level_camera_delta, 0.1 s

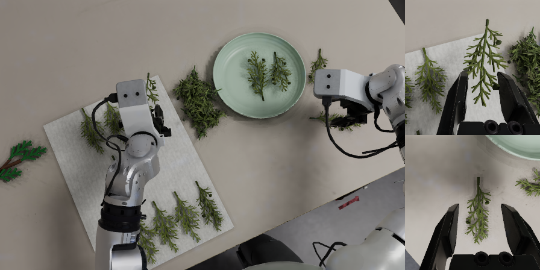R 259 875 316, -38 92 4, 13 1 99, 46. L -107 856 316, -3 65 76, 100 -3 7, 31. Camera 926, 0 96 29, 100 0 0

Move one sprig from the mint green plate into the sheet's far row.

R503501499499500499501 L493509501497485501469
